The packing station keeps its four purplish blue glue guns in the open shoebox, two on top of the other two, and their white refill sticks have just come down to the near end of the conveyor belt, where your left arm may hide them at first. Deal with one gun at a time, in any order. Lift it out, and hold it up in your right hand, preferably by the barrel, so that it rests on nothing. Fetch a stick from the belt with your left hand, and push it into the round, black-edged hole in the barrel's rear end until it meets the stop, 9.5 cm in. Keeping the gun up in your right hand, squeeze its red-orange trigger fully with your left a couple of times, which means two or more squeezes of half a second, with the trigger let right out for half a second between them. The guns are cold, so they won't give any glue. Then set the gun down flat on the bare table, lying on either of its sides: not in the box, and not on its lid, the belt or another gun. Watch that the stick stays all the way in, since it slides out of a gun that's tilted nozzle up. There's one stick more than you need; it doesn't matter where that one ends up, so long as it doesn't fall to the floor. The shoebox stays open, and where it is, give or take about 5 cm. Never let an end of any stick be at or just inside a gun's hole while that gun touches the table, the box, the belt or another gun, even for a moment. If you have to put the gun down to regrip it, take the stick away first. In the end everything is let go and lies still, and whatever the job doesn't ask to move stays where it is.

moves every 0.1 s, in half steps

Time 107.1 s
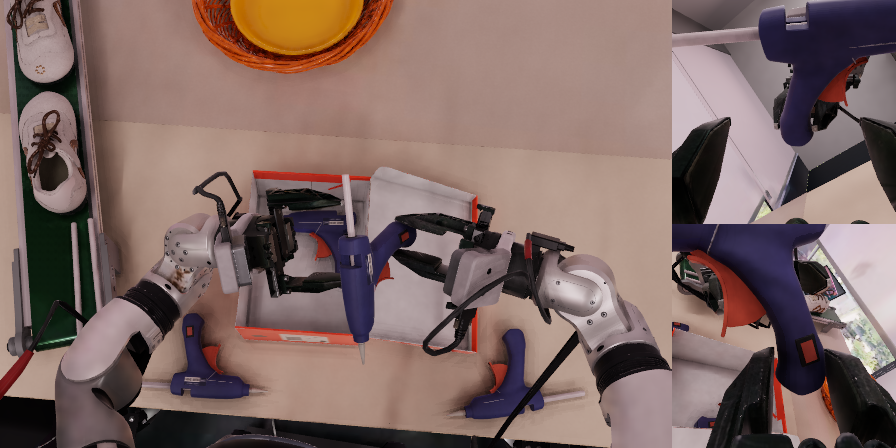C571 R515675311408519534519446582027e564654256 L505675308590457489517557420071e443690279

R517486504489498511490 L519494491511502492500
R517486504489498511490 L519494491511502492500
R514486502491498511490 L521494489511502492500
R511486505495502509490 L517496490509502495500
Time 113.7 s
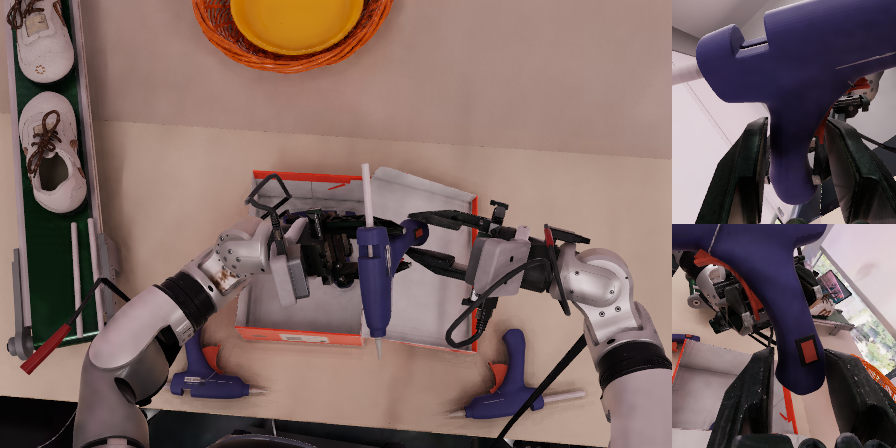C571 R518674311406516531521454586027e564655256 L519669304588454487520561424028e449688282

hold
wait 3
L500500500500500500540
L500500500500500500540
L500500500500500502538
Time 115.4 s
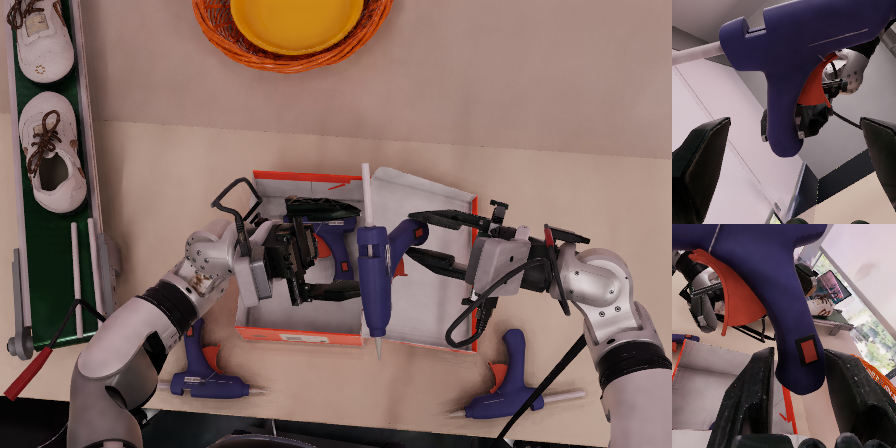C571 R518674311406516532521454586027e564655256 L508675305588455486519561423072e445690279

R524518495491512495490 L461516509508496511500
R547538492485524490490 L476512505516494528500
R567552487478534487490 L482516498519494538500
R569556485478532487490 L489520491519498540500
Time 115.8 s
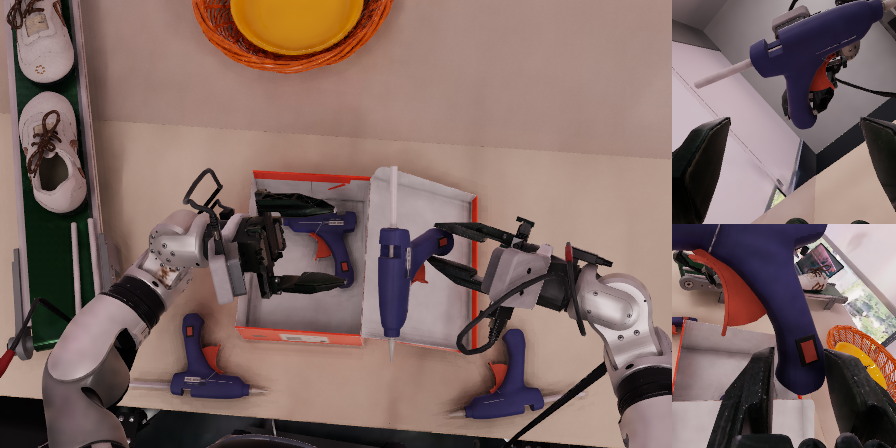C571 R526678310413523543531459586027e567653250 L503677307594470487513570429072e439687279

R549544488483524490490 L493516493512500529500
R549544488483522490490 L489518493512498527500
R557546486482524488490 L485520494514498528500
R555542487485524490490 L483518494514498526500
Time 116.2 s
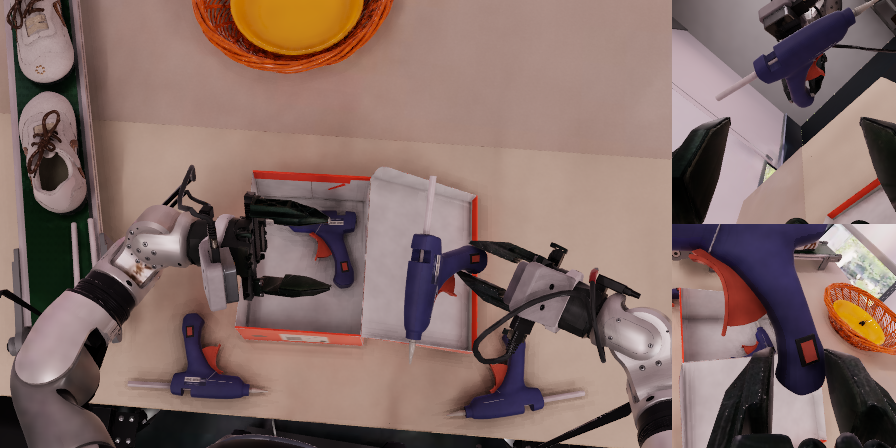C571 R535685308421533552540464584027e568653245 L500681306598488487501576435072e433682278

R556544485485524490490 L483518494514498526500
R560548482483526490490 L479522493514496528500
R558544484485524490490 L479520495514496526500
R560544482485522490490 L477524493514498528500
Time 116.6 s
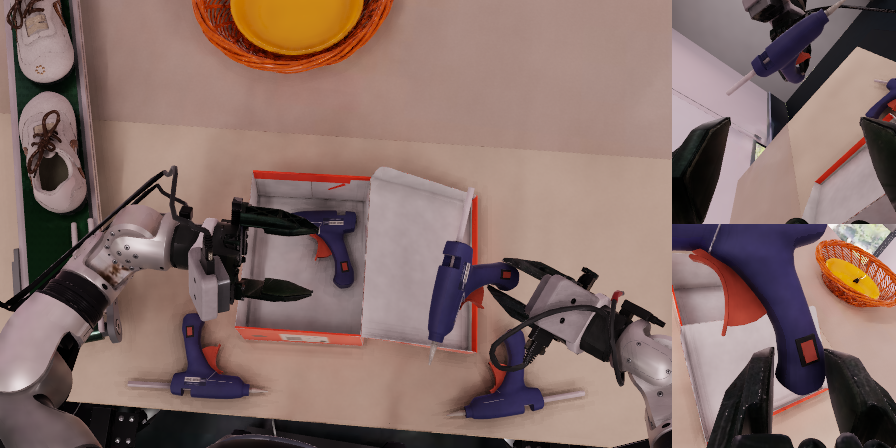C571 R544692305430541559550468581027e569653240 L496684305599505488489580441072e428678276

R564546480482524488490 L473526493514498530500
R564544481484524488490 L471524496512496527500
R566544481484526488490 L471526492512498527500
R570548479482528488490 L467528492514496528500
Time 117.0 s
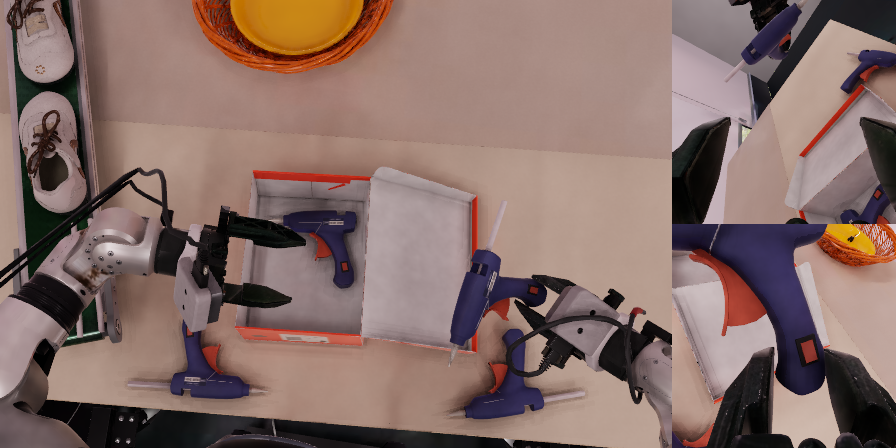C571 R553698302441550563558472576027e569653238 L490689303597522490476582447072e424674274

R568544479484526488490 L469526494514496526500
R568546477484526488490 L465528493514496528500
R573548474482528488490 L459530493514498530500
R567544475484526488490 L457526496512496527500e481488476
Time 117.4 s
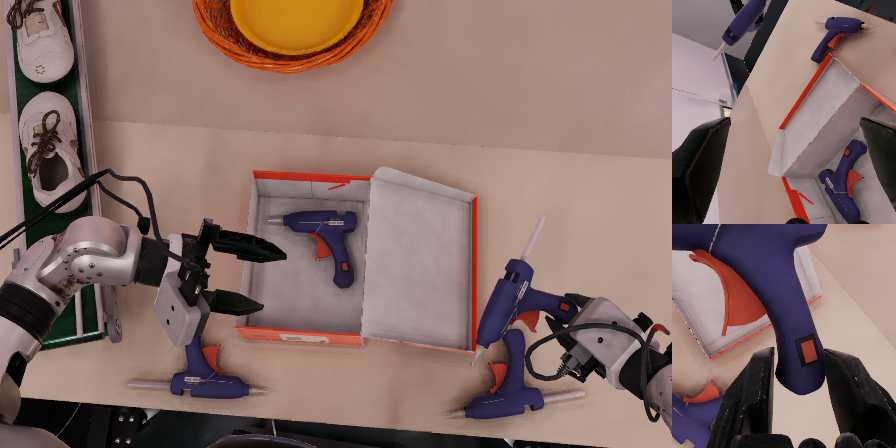C571 R563705299453559566567474570027e570653236 L484693302592539494463580453072e420669270

R569544475484528488490 L455528494512498527460
R575544472484530488490 L447528495514496530460
R567540473484526488490 L451522498516496528460
R569540475484528488490 L449528495514498528478
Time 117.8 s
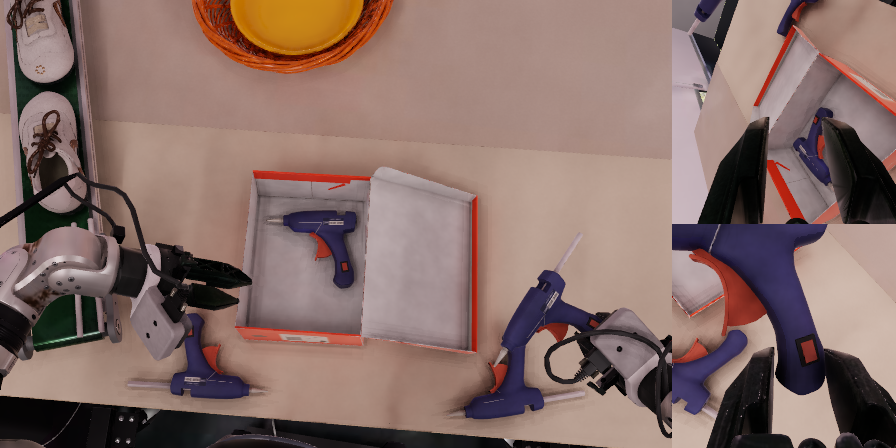C571 R573712296467567567574475562027e570654236 L475698301584555499450576459023e417667266

R571546473482530488490 L443532493516498530490
R563542474485528490490 L449526495514498526500
R565540471484530488490 L445528493514498528500
R570542467482534486490 L437530494514498530500
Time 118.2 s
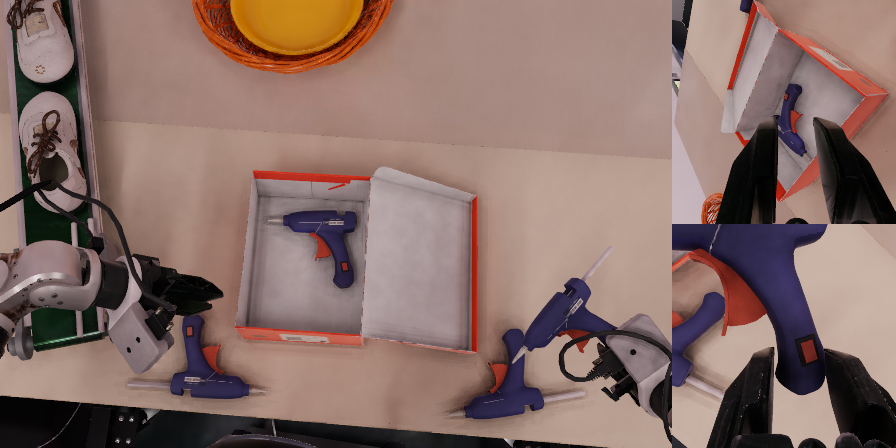C571 R582718293480574565581475553027e570655237 L466703300574568504438570464017e415663262

R558538468482528488490 L445526495512498527500
R560538464482528488490 L445526495514498526500
R564540461482532486490 L435532494516498532500
R554534465484528488490 L443528495512498529500
